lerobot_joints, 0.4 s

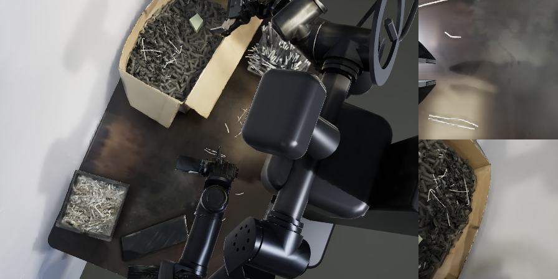R joints 22 -8 -24 -153 13 72 51, 355 -325 266, 79 23 -58, 26 -97 -2, 107. L joints -26 47 -88 -125 118 -4 79, 162 90 46, 0 -1 -100, 17 -98 1, 20. Camera 151 194 1356, 6 -15 -99, -93 -38 0
{"right_j1.pos": 22.2, "right_j2.pos": -8.3, "right_j3.pos": -23.7, "right_j4.pos": -153.0, "right_j5.pos": 13.2, "right_j6.pos": 72.5, "right_j7.pos": 50.7, "right_grip.pos": 100, "left_j1.pos": -26.4, "left_j2.pos": 47.2, "left_j3.pos": -88.0, "left_j4.pos": -125.3, "left_j5.pos": 117.9, "left_j6.pos": -3.6, "left_j7.pos": 79.3, "left_grip.pos": 19}

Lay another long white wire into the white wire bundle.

{"right_j1.pos": 22.2, "right_j2.pos": -8.3, "right_j3.pos": -23.7, "right_j4.pos": -153.0, "right_j5.pos": 13.2, "right_j6.pos": 72.5, "right_j7.pos": 50.7, "right_grip.pos": 100, "left_j1.pos": -23.5, "left_j2.pos": 57.4, "left_j3.pos": -88.5, "left_j4.pos": -130.4, "left_j5.pos": 115.8, "left_j6.pos": -5.6, "left_j7.pos": 74.6, "left_grip.pos": 20}
